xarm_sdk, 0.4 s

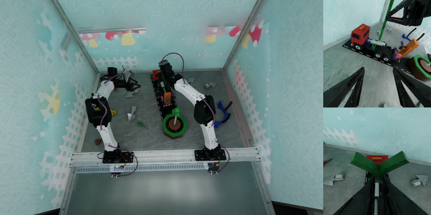R 544 -10 205, 81 18 -56, 24 -97 2, 16. L 480 178 165, 29 -84 -45, -83 -46 31, 59. Camera -148 6 953, 48 0 -88, -2 -100 -1
right.set_servo_cartesian([543.6, -10.3, 204.7, 177.7, -55.6, 15.5])
right.set_gripper_position(144)
left.set_servo_cartesian([479.8, 178.0, 164.9, 145.7, -56.6, -31.5])
left.set_gripper_position(542)

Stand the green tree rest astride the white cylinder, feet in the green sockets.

right.set_servo_cartesian([549.8, -2.4, 198.0, 180.1, -60.1, 12.6])
right.set_gripper_position(0)
left.set_servo_cartesian([479.8, 178.1, 165.2, 145.8, -56.7, -31.6])
left.set_gripper_position(549)
